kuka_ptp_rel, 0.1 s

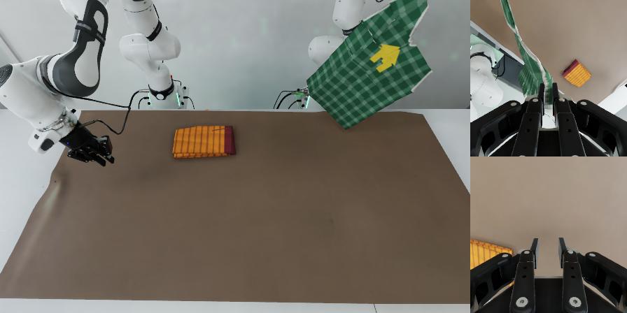R joints 4 7 -17 -106 19 107 -28, 571 -446 185, -2 30 -95, 16 -94 -30, 28. L joints -10 -25 21 -76 -17 55 -45, 298 451 584, 9 -38 -92, 72 -61 32, 12. Camera 1052 -40 879, -59 0 -81, -1 100 1

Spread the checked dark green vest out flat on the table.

R: GRIP(28.2)
L: PTP_REL {A1 -0.04, A2 0.03, A3 -0.65, A4 -0.94, A5 0.66, A6 0.33, A7 0.07}
L: GRIP(0.4)
